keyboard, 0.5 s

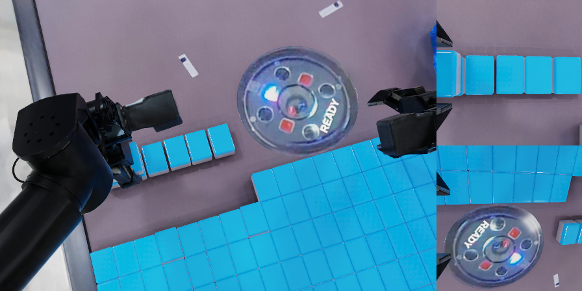R 267 825 326, -42 86 27, -23 -39 89, 65. L -153 877 280, 17 98 5, 28 0 -96, 65. Camera 925, 0 94 33, 100 0 0

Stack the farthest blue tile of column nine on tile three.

L> d12 r17 s2 i9 j3
